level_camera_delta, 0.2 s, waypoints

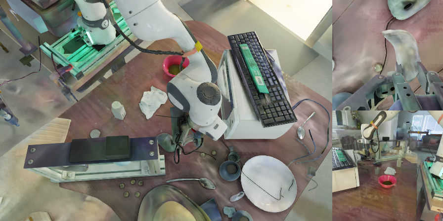R 109 875 320, -1 100 -1, -4 1 100, 27. Camera 965, -1 89 45, 100 1 0

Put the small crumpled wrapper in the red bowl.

R497501503501501499473
